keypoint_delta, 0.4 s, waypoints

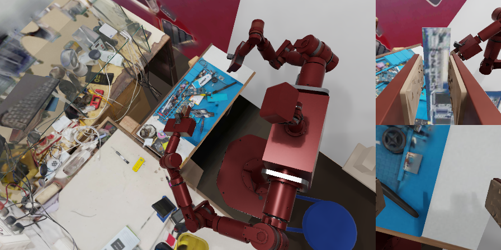R 244 1327 767, -23 97 8, 37 1 93, 74. L -6 1188 449, 32 15 93, 80 -57 -18, 17. Camera 1438, 0 96 30, 100 0 0

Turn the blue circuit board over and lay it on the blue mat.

R501501498500500500500500500 L537485508489471502523456498
